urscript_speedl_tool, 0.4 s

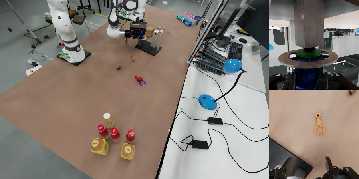R 59 589 988, -1 100 0, -100 -1 -6, 72. L 110 626 1127, 100 0 4, -4 0 100, 40. Camera 767, 5 83 56, 100 -6 0

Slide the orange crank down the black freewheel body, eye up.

speedl(in_tool([0.043, 0.024, 0.103, 0.01, 0.00, -0.28]), a=5) # right
rq_move(51) # right
speedl(in_tool([0.000, 0.000, 0.000, 0.00, 0.00, 0.00]), a=5) # left
rq_move(255) # left
